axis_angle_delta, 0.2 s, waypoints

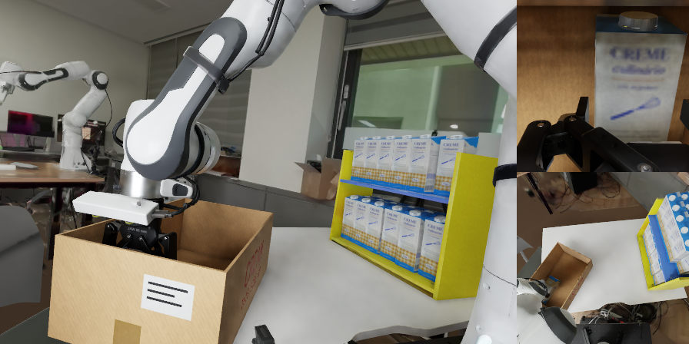R 381 436 82, 0 -1 -100, 49 87 -1, 87. Camera -176 382 359, 96 -29 -7, -28 -95 12

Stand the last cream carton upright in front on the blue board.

position: 2.2 0.4 -3.0; rotation: 0.51 -0.16 -0.84 0.4; gripper: 8.8
